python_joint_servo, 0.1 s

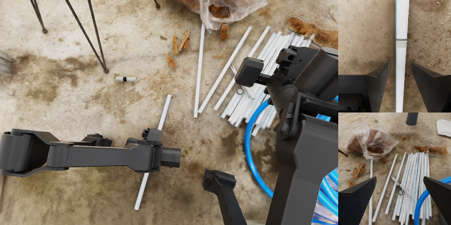R joints -1 70 75 -44 -1 0, 353 -232 298, 78 0 -63, 0 -100 0, 86. L joints -79 83 40 -47 0 -80, 39 25 17, 0 0 -100, 1 -100 0, 40. Camera 100 -32 707, 16 6 -99, 28 -96 -1
right.servo_j([-0.014, 1.219, 1.310, -0.774, -0.010, -0.006])
right.gripper.move(0.086)
left.servo_j([-1.385, 1.452, 0.696, -0.814, -0.004, -1.388])
left.gripper.move(0.040)

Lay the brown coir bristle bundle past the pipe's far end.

left.servo_j([-1.352, 1.400, 0.764, -0.927, -0.007, -1.361])
